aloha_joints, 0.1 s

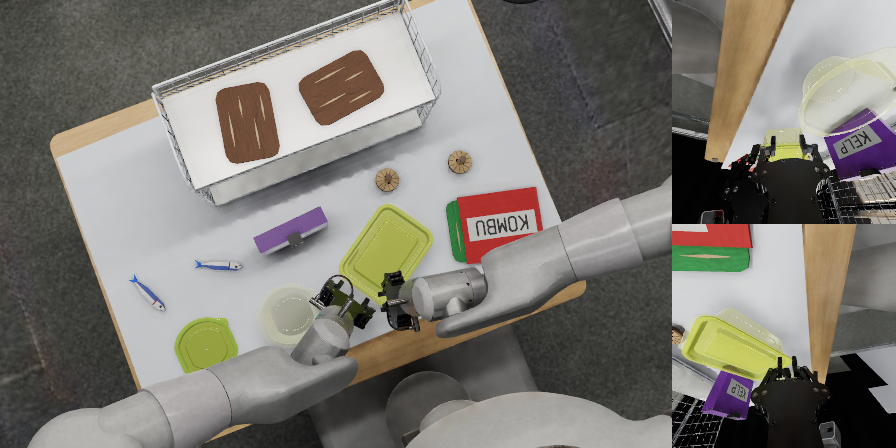R joints 48 25 -102 -101 -120 -56 15, 229 16 58, 5 26 -97, -98 20 0, 18. L joints -64 36 124 -107 97 -26 -30, 259 69 56, 19 -29 -94, 84 54 0, 44. Camera 285 88 1378, 7 -3 -100, -38 -92 0
[-1.112, 0.624, 2.156, -1.861, 1.688, -0.449, -0.522, 0.62, 0.841, 0.440, -1.776, -1.763, -2.091, -0.970, 0.259, 0.25]

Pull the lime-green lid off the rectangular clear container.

[-1.108, 0.614, 2.153, -1.851, 1.685, -0.450, -0.523, 0.62, 0.862, 0.449, -1.770, -1.762, -2.078, -0.972, 0.204, 0.00]
